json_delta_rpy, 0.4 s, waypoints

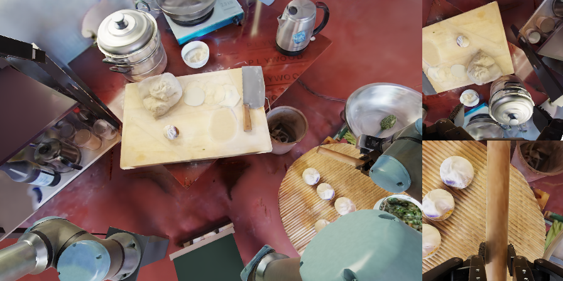R 480 -465 51, 3 3 -100, 98 -18 2, 29. L 410 390 540, 47 1 -88, 0 100 2, 87. Camera 181 -90 852, 34 19 -92, 22 -97 -12

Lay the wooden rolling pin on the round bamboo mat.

{"right": {"position": {"x": -0.1, "y": -0.4, "z": -17.8}, "rotation": {"roll": 0.1, "pitch": 0.0, "yaw": 0.0}, "grip": 0.00}, "left": {"position": {"x": 0.1, "y": 0.0, "z": 0.0}}}
